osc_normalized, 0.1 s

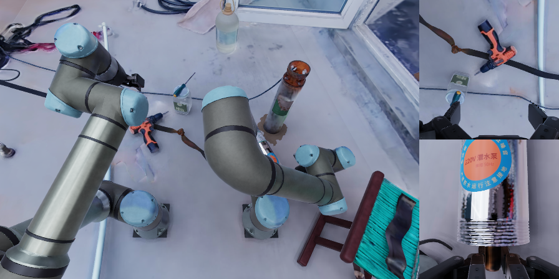R 155 -341 46, 3 42 -91, 35 -86 -38, 21. L 373 287 408, 45 1 -89, 1 100 1, 87. Camera -186 2 964, 53 -2 -85, 0 -100 2

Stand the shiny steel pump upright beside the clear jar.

[0.005, -0.001, 0.030, -0.007, 0.016, -0.001, 1.00, 0.000, 0.000, 0.000, 0.000, 0.000, 0.000, -1.00]
